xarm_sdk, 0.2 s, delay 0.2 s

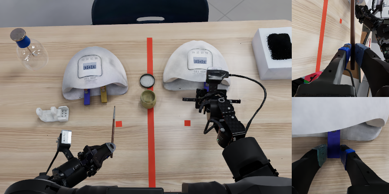R 382 -188 26, 61 -5 -79, -8 -100 0, 17. L 185 97 143, 58 -71 -40, 13 -41 90, 6. Camera -3 -4 867, 41 2 -91, -2 -100 -3
right.set_servo_cartesian([381.6, -188.1, 26.1, -179.8, -37.9, -4.9])
right.set_gripper_position(156)
left.set_servo_cartesian([184.8, 96.8, 142.9, 114.0, -8.6, 35.7])
left.set_gripper_position(52)

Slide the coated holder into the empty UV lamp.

right.set_servo_cartesian([392.4, -189.2, 19.7, -179.8, -37.6, -5.0])
right.set_gripper_position(289)
left.set_servo_cartesian([184.8, 96.9, 142.9, 114.0, -8.6, 35.7])
left.set_gripper_position(0)
